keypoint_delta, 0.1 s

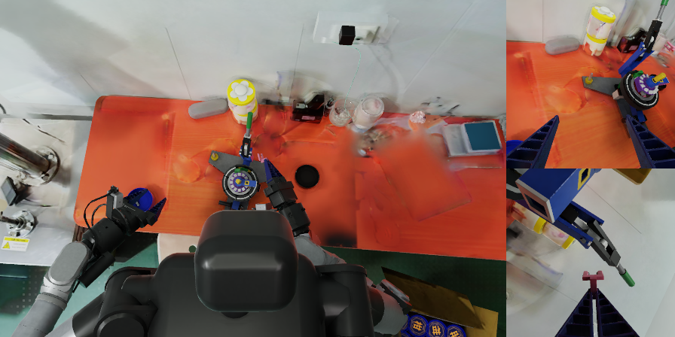R 43 1022 354, -44 1 90, -59 -76 -28, 6. L -306 1032 248, 53 39 75, 84 -32 -43, 79. Camera 1244, 0 95 31, 100 0 0

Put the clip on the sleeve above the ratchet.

R489508474484497492484517489 L500500500503499498496501502
